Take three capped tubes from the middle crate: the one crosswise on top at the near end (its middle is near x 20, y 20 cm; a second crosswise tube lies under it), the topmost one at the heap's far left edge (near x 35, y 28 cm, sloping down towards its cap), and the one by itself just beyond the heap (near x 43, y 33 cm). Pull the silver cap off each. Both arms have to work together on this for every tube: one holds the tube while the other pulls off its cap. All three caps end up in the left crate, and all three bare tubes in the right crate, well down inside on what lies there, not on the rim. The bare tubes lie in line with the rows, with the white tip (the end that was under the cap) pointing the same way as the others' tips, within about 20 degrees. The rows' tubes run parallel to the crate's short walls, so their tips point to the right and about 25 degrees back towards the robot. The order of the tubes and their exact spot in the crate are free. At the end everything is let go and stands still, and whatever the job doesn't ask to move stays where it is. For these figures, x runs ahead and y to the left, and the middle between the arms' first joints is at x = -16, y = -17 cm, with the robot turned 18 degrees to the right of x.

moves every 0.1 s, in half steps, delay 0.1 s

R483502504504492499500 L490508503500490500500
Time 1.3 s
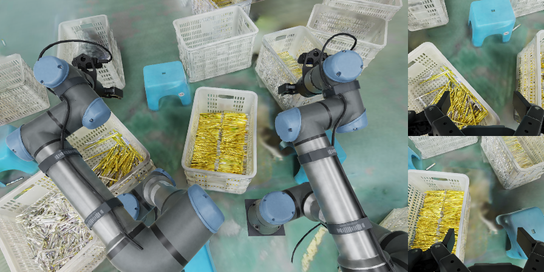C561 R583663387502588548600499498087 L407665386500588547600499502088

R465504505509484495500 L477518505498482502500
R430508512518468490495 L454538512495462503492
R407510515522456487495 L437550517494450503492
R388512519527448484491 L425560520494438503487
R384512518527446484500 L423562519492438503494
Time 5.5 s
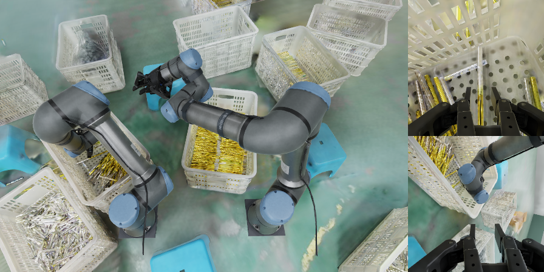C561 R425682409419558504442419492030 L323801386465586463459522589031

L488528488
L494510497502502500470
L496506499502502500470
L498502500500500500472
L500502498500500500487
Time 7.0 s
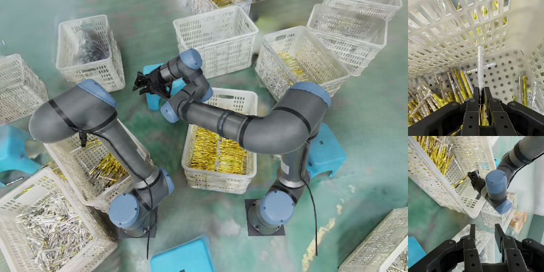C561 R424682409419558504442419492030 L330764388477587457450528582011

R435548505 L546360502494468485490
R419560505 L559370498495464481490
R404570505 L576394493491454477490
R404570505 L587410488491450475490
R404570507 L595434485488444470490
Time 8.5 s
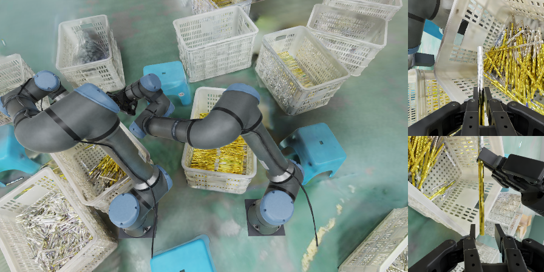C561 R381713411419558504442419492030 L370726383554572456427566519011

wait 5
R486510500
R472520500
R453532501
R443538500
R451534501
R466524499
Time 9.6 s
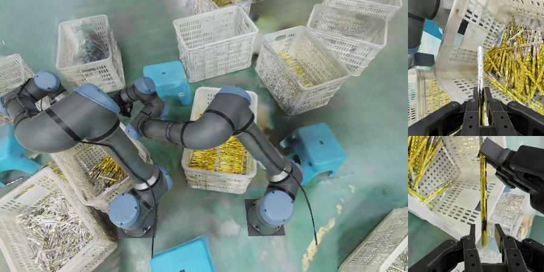C561 R373719412419558504442419492030 L370726383554572456427566519011

R484510500502500500470
R492504499502500500470
R498500498502500500472
R498500498500500500488
R498500498500500500490 L501500494
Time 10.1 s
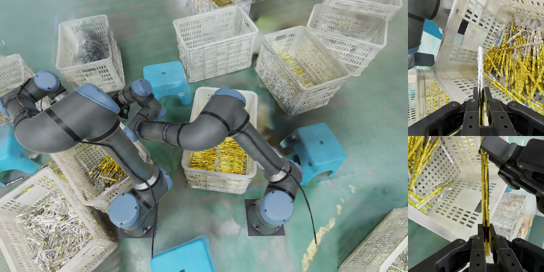C561 R370721412419558504442419491010 L370726383554572456427566519011

R498500500500500500490 L500502488
R500500502500500500490 L498504473
R499500506 L497506463
R501498510 L497508453
R500498512 L495508449
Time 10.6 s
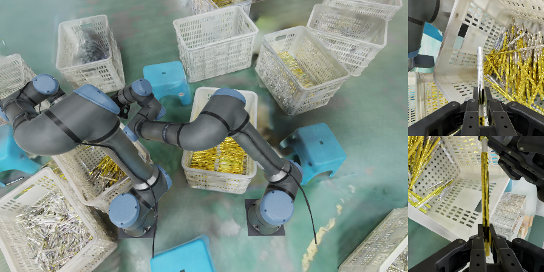C561 R370721413419558504442419491010 L369727377554572456427566519011

R501498510 L496506459
R501498506 L498504471
L500502488
L499502494
hold
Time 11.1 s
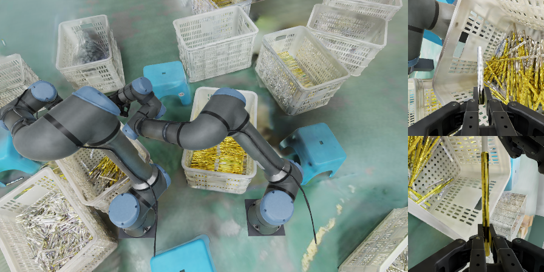C561 R370721415419558504442419491010 L369728370554572456427566519011

hold
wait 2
R520500503501494496490 L493500491498498502490
R540500506503490492490 L488498482497496504490
R581496509508480485490 L475496464495490509490
R608494511511474481490 L464494453494488511490
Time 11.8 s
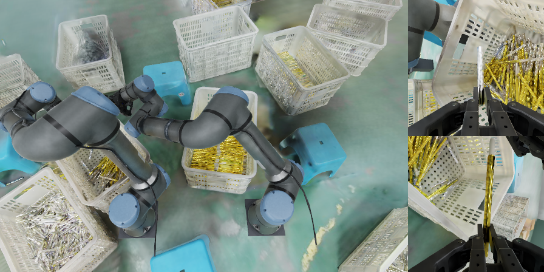C561 R376721415422562501438422486011 L367728367553573456425564516011

R630494512513468478490 L452492437492484515490
R631492514513466478490 L450492428492482517490
R636492513513466478490 L446490424491480521490
R635490515511466477490 L446492422491480519490
R635490515513468478490 L446490422489480519490
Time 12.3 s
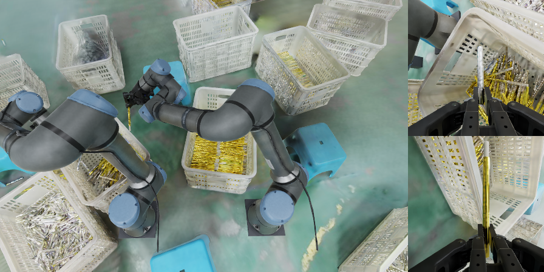C561 R407721419436576488432437462010 L355726351549577459416554500011

R635492515513466478490 L446492422489480519490
R637494515513466478490 L446490424489480519490
R637492515514466476490 L444492423491480519490
R637492515514468476490 L444492421491480519490
R637492515513466478490 L444492421491480519490
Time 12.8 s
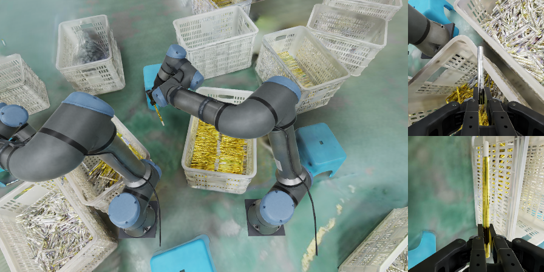C561 R436720422454587483435454440010 L343724335544580460410542484011

R637494517513466478490 L446490422489480519490
R635494517513466478490 L446490422489480519490
R635494515514468476490 L446492422491480519490
R637494515514466476490 L446494422491480519490
R637492515514466476490 L446500424491480519490
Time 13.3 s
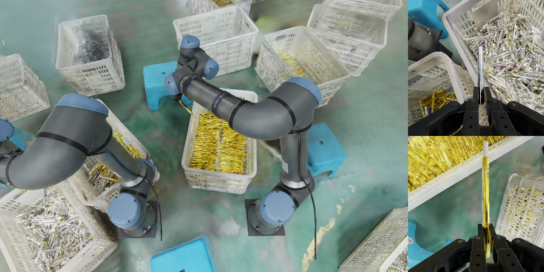C561 R467719425477596483447472420010 L331723316538583460409526467011

R637492517513466478490 L446508424489480519490
R635500517513468478490 L446522424491480519490
R637506517513468478490 L448536426492482517490
R631530516511468477490 L455556433492484515490
R627548516511468477490 L460568442492484513490
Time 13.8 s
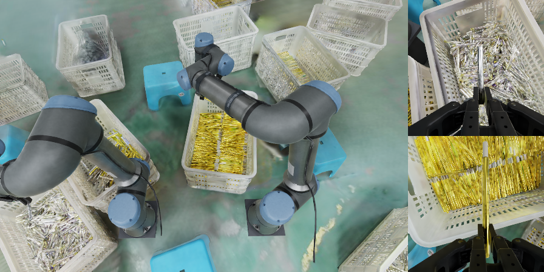C561 R499720429499599489467490406010 L318727299531586459413509452011

R605584513511474481490 L468584453494488511490
R589604511510478485490 L475592464495490509490
R557630508505486491490 L485602476497494506490
R540644506503490492490 L490606484497494504490
R516652502 L495608491
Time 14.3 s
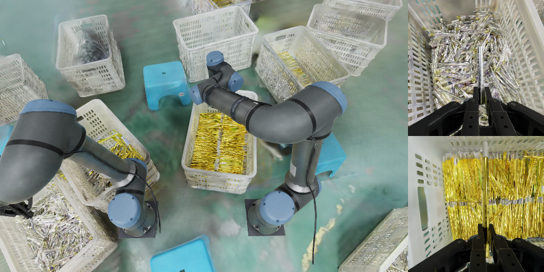C561 R520742432513599497484500401010 L312747290528586458417500445011

R508654501 L498608498
R500654500 L500600500
R502654500 L500592500
R502630498 L500570500
R502610498 L502554500
